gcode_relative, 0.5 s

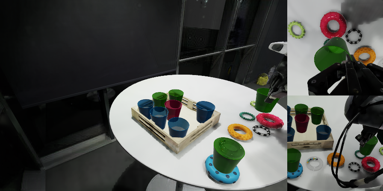R 458 -91 143, 16 -1 -99, -55 83 -9, 4. Camera 286 563 448, 76 -42 -49, -51 -86 -4

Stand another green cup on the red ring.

G91 G1 X-19.7 Y-20.2 Z-21.9 A0.1 B-0.1 C-0.2 S0.0
